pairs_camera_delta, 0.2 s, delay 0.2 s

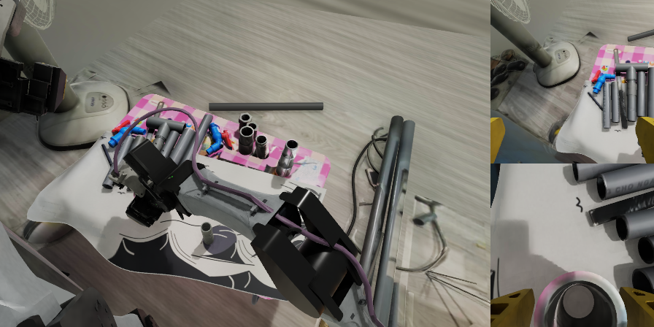R -226 84 721, -54 22 81, 41 -77 49, 60. L -327 -130 439, -16 -33 93, 94 24 25, 94. Camera 701, 0 -56 -83

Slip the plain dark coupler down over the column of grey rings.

R: position x=-1 y=-9 z=-12 rotation rx=+1.0 ry=-0.9 rz=+0.6 grip=+1 | L: position x=+0 y=+0 z=+0
